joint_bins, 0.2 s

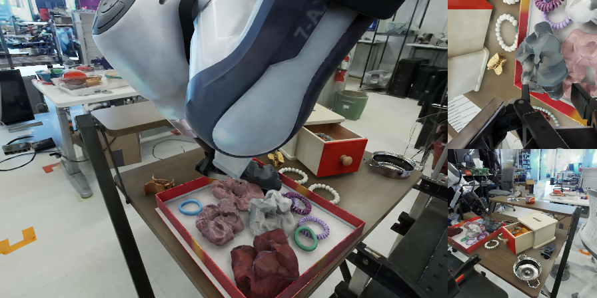R joints 53 51 -32 -104 -25 137 39, 600 127 86, 16 -64 -75, -13 74 -66, 50. Camera 278 428 336, 69 -55 -46, -61 -79 4

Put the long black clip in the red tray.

133 108 123 116 125 129 130 145
